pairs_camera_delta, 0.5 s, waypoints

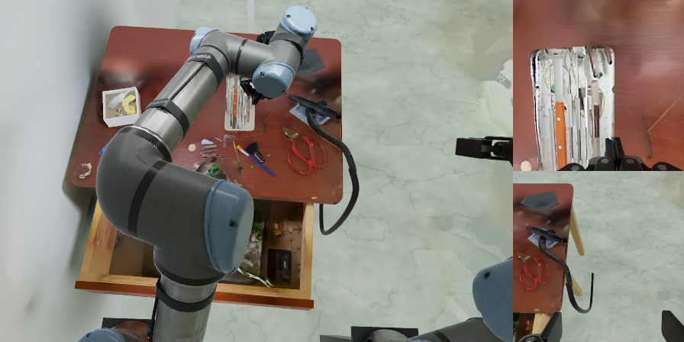R 388 -42 649, 1 -13 99, 100 4 -1, 88. L -3 -198 1068, -30 36 89, 95 13 27, 4. Camera 1012, 0 -37 -93

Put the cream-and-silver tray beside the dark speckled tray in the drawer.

L: position x=-109 y=+100 z=-93 rotation rx=+0.0 ry=+0.3 rz=+1.5 grip=-4
